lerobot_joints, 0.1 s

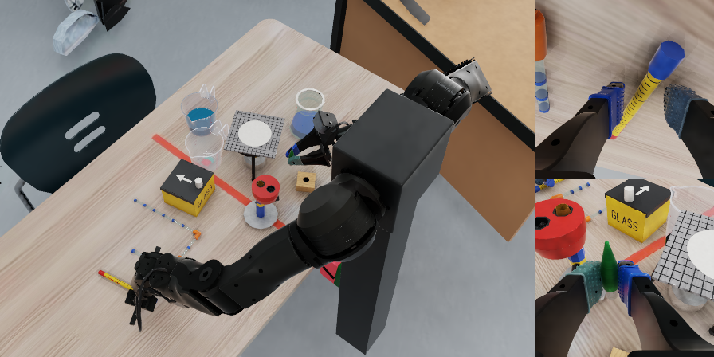R joints 11 59 -63 92 35 9 28, 253 -101 143, 60 73 -33, 78 -63 1, 12. L joints -45 -44 74 39 80 -11 -27, 341 316 16, 39 8 -92, -43 90 -10, 29. Camera -186 544 1206, 35 -44 -83, -78 -63 1
{"right_j1.pos": 11.4, "right_j2.pos": 58.9, "right_j3.pos": -62.7, "right_j4.pos": 92.5, "right_j5.pos": 35.0, "right_j6.pos": 8.6, "right_j7.pos": 27.7, "right_grip.pos": 13, "left_j1.pos": -45.1, "left_j2.pos": -43.8, "left_j3.pos": 74.0, "left_j4.pos": 38.9, "left_j5.pos": 80.1, "left_j6.pos": -10.9, "left_j7.pos": -27.2, "left_grip.pos": 32}

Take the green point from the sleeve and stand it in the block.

{"right_j1.pos": 7.4, "right_j2.pos": 55.7, "right_j3.pos": -63.4, "right_j4.pos": 85.1, "right_j5.pos": 35.0, "right_j6.pos": 5.6, "right_j7.pos": 33.5, "right_grip.pos": 0, "left_j1.pos": -45.1, "left_j2.pos": -43.8, "left_j3.pos": 74.0, "left_j4.pos": 38.9, "left_j5.pos": 80.1, "left_j6.pos": -10.9, "left_j7.pos": -27.2, "left_grip.pos": 32}
